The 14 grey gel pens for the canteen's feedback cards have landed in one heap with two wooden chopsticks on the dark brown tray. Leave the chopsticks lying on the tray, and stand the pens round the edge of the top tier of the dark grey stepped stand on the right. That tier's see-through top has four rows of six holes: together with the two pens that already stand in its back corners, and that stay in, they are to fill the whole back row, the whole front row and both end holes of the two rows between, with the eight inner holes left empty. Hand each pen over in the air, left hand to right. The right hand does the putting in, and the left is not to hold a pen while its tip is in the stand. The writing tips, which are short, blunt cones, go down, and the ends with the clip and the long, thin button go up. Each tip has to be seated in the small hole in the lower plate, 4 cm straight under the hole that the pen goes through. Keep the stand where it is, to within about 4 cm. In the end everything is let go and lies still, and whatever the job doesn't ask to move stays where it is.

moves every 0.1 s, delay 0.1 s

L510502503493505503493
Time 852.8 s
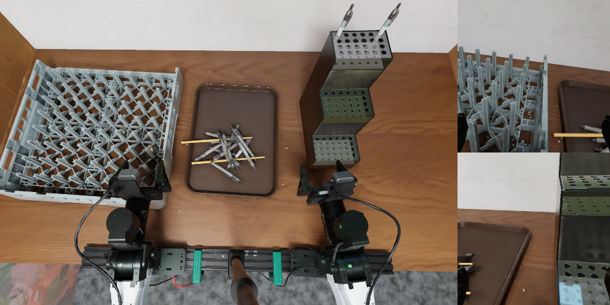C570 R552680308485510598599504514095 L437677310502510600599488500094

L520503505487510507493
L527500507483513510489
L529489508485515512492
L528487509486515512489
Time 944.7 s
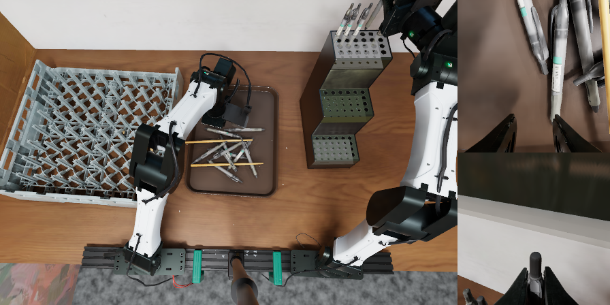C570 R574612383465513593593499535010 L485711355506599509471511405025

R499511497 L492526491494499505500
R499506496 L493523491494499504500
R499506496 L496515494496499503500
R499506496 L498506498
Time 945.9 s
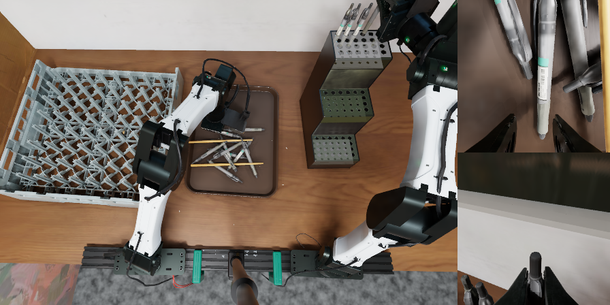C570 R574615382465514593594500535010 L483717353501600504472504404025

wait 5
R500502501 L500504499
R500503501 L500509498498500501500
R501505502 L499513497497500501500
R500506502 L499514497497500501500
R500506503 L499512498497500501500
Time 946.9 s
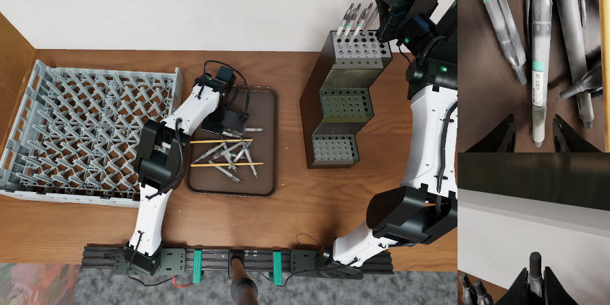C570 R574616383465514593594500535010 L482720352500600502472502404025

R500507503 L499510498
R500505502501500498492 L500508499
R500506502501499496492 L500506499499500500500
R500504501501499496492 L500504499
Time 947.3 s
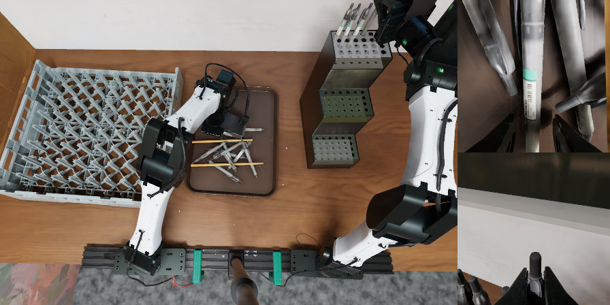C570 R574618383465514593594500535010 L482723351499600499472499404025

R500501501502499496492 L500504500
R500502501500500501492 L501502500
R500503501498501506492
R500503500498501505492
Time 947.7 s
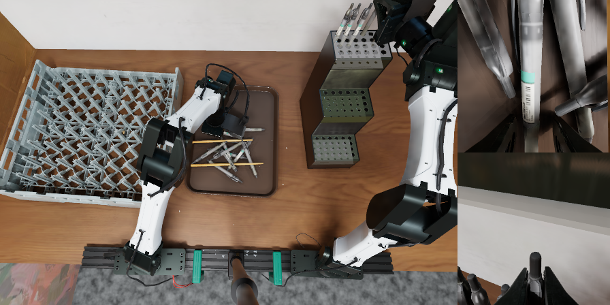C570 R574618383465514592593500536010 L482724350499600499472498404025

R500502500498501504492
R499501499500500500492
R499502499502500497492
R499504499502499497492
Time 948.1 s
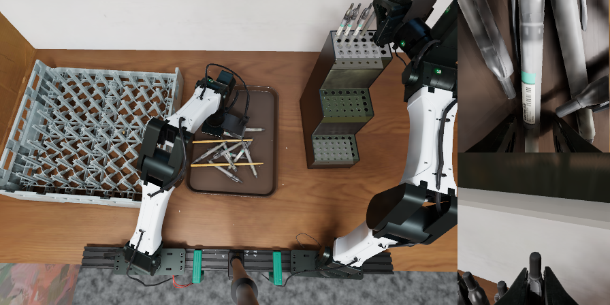C570 R574620384465515593594504534010 L482724351499600499472499404025

R499503498502499497492
R499500498502499497492
R499498498502499497492
R498496498502499497492
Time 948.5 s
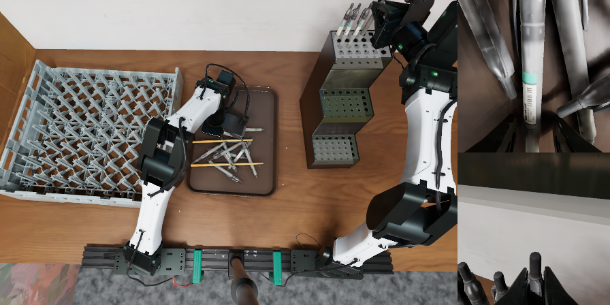C570 R574622384465515593594503535010 L482724351499600499472499404025

R498496498502499497492
R498496498502500497492
R499497498
R499497499
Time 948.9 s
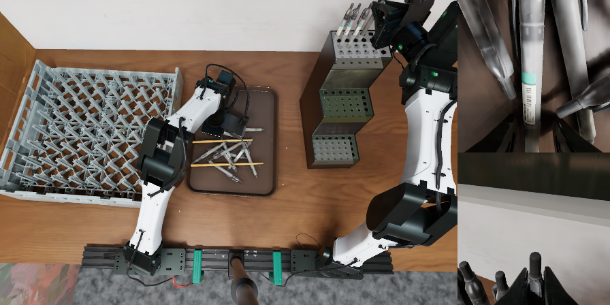C570 R574622383465515593594501535010 L482724351499600499472499404025

hold
hold
hold
L500500500499500500475
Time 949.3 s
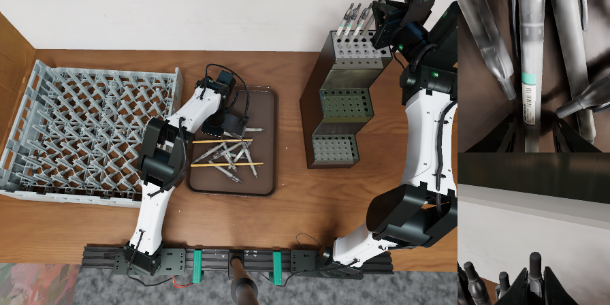C570 R574621383465514593594500535010 L482724351499600499472499404025

L500500500500500500475
L500500501500500500491
L500500500500500500491
L500500500500500500491
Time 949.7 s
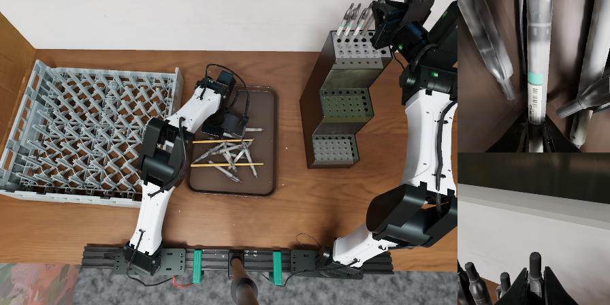C570 R574621383465514593594500535010 L482724351499600499472498404010

hold
hold
L501487503503500499491
L502475506506500498491
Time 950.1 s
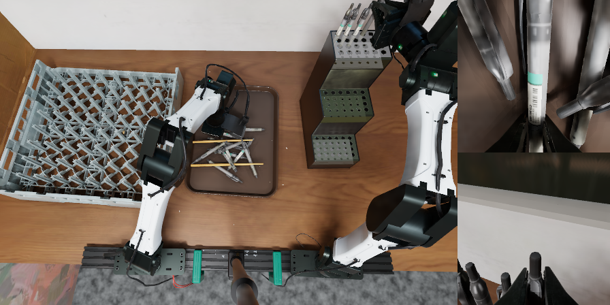C570 R574621383465514593594500535010 L482724351499600499472498404010

L504462508508500497491
L505448511510500496491
L509433508511496494491
L512422504510492493491
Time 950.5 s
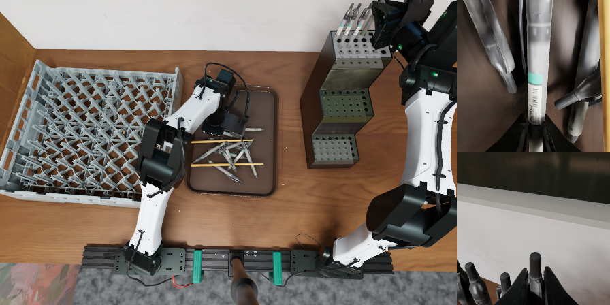C570 R574621383465514593594500535010 L482721350500600499472499404010

L516423498509484491491
L521430492508478489491
L523438484506474488491
L522442480504472488491
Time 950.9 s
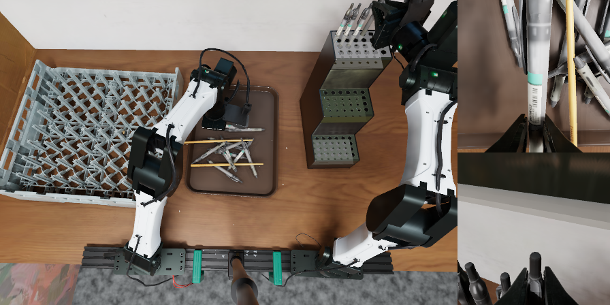C570 R574621383465514593594500535010 L485705348505600503488504401010

L519444476503471488491
L517448473501471488491
R500503500 L517450472500470488491
R500506500 L517451471500470488491
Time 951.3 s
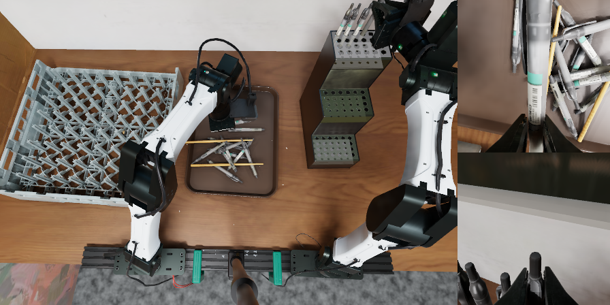C570 R574621383465514593594500535010 L490692342513599507516505401010

R500511500 L516451471500470488491
R500515500 L515451470500470489491
R500517500 L514451470499470489491
R500516500 L513452470499470488491
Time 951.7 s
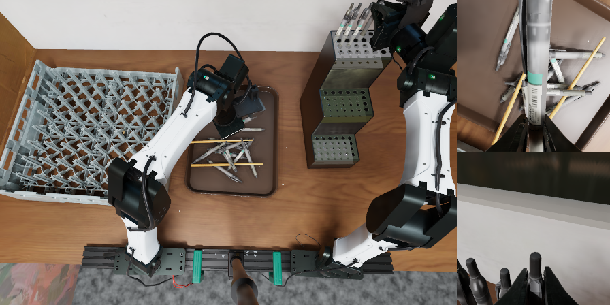C570 R574622383465513593594499535010 L496680334520597510543501410010

R500515500 L513452471500469488491
R500514499 L512452471500469488491
R500511499 L507463478500477491491
R500508499 L502475488501485495491
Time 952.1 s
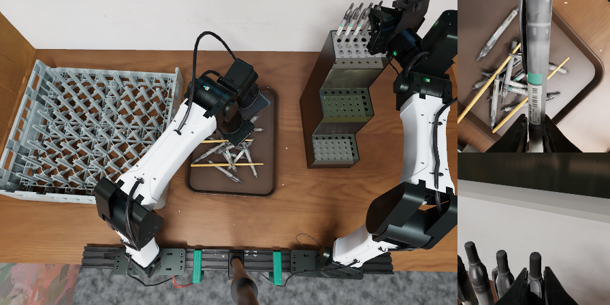C570 R574626383465513593594499535010 L501669325525596514566493425010

R500506499 L498482495502492497491
R500506499 L498484497503496498491
R500505499 L498484497504498498491
R500505499 L498484497504499498491
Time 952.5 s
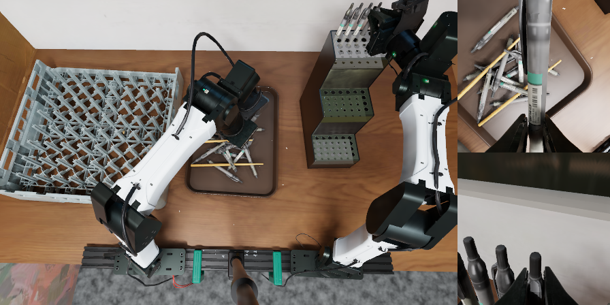C570 R574627383465514593594500535010 L501668324526596514573490432010

R500503499 L498484497504500499491
R500503500 L498487498504500499491
R500503500 L499492501503500499491
R500503500 L500495503
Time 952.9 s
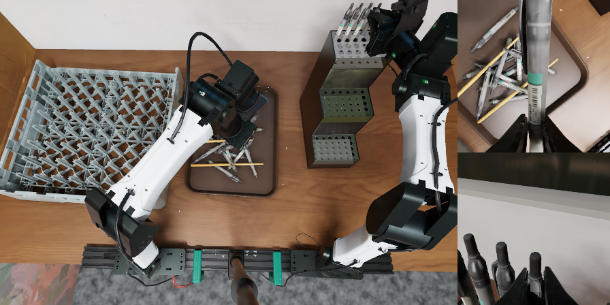C570 R574627383465514593594500535010 L501665322527595516573490432010

R500503500 L500498503
R500503500 L500498503
R500503501 L500500502
R500503501 L500500502
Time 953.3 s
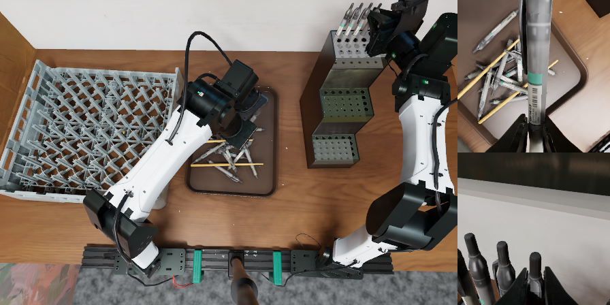C570 R574627383465514593594500535010 L501664322528595517573491432010

R500502501
R500503501
R500503501499499501514
R500502501499499501509
R500502500499499500506
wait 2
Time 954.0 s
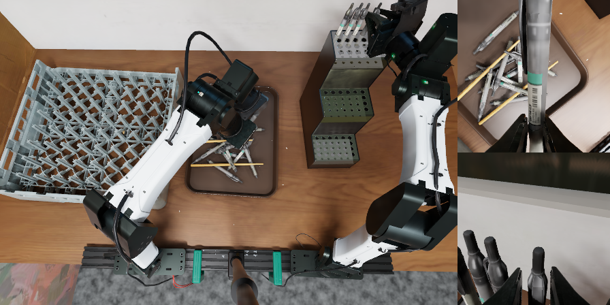C570 R574627383465514593594500535019 L501664323528594517573491432010

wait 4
R504497489
R507496477
R504495461
R503487448
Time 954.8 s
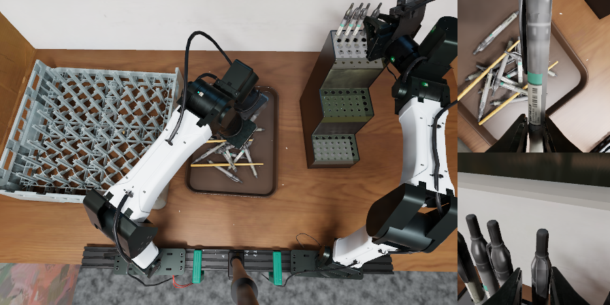C570 R574630380464517592593502536019 L501664323528594517573491432010

R496482441503500500500
R491483440
R483496447498498506505
R478507455493497511505
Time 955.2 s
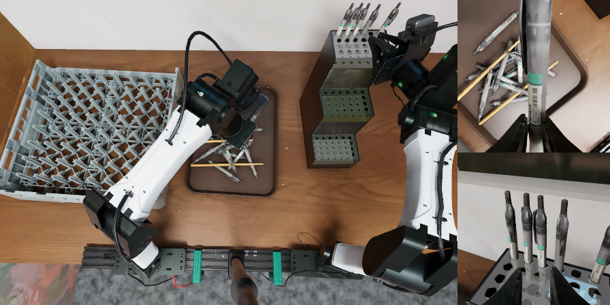C570 R572626363464515592593502536019 L501664323528594517573491432010

R472517464488495517500
R466521469484494522500
R461522471483493524500
R457521470483493526500
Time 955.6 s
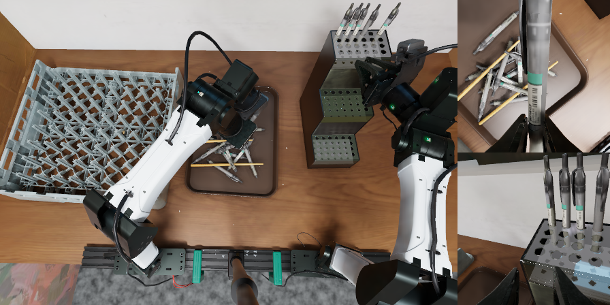C570 R564633351458521588590520538023 L501664323528594517573491432010

R457521470482493526505
R458521469481493527505
R459522470481494527500
R459522470481494527500
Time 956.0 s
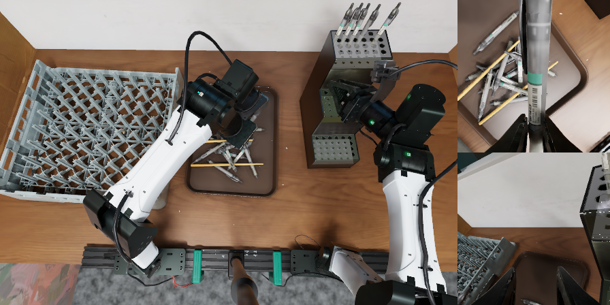C570 R550641343445525580578549539027 L501664323528594517573491432010

R459520471481494527500
R460520471480494527500
R460521471480494527505
R461522470479494527505
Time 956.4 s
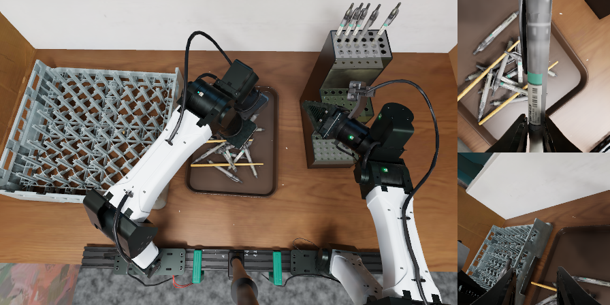C570 R537649334433523571560573533028 L501664323528594517573491432010

R461521474479494525500
R462520479480495523500
R462515495485498517500
R464513510488500511500
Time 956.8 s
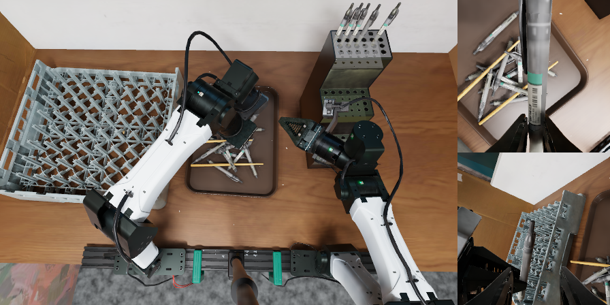C570 R522655327422517561539589524032 L501664323528594517573491432010

R479511514491503506500
R494508511494505503500
R501496506499505502500
R501495504501504502500
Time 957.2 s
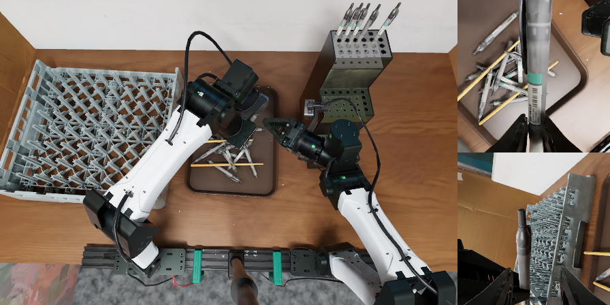C570 R515660329421518558533593516032 L501664323528594517573491432010

R501495503501503501500
R501496502501503501500
R501497501
R500497501
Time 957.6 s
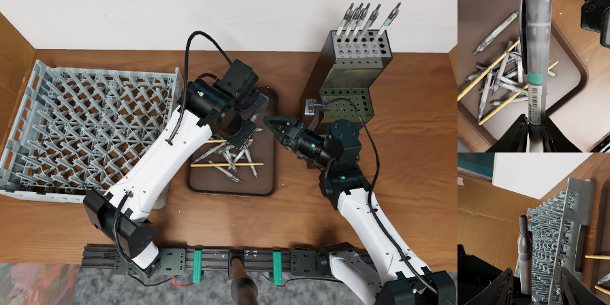C570 R515659330422517560532593515032 L501664323528594517573491432010

R500497500
R500498499
R500498499
R500498499
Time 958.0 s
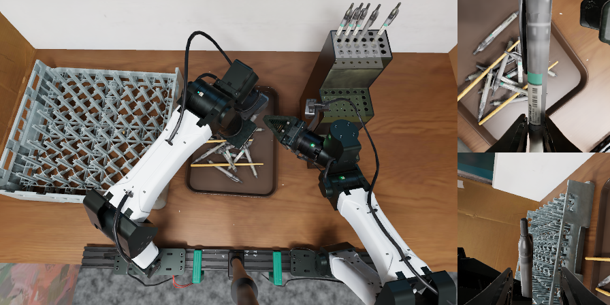C570 R515659330422517561532593515032 L501664323528594517573491432010

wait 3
L507500494500503500491
L513500488500505501491
L518500484500507501491
L521500481500508500491
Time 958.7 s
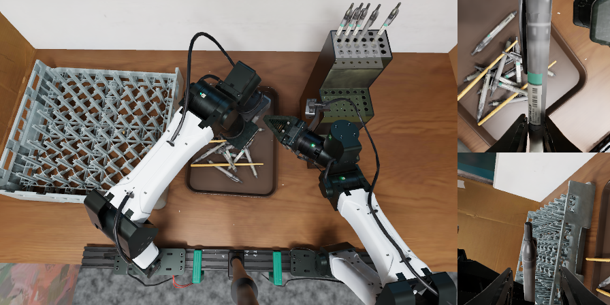C570 R515658330422517561532593515032 L503664321528595517571491430010

L514500488500506500491
L507500494
L502500498
L502500498
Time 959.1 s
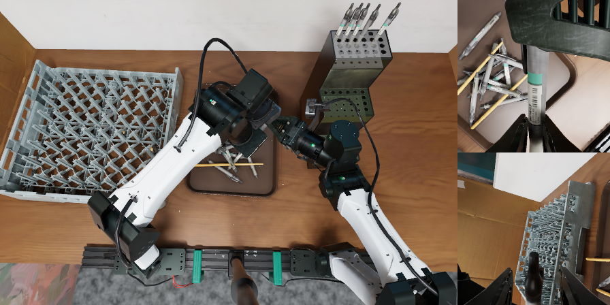C570 R515658330422517561532593515032 L506664317529595515567492427010

L502500499
L502500499
hold
hold
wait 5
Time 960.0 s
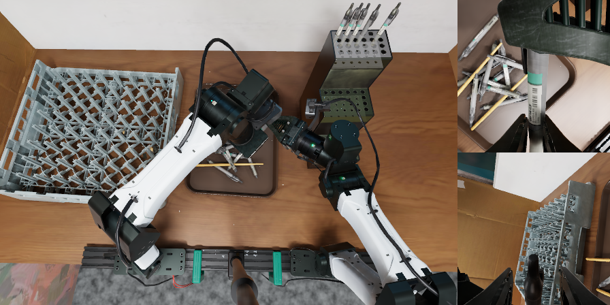C570 R515658330422517561532593516032 L507664317529594515567492426010

hold
R500500500500500500469
R500500500500500500469
R500500500500500500490
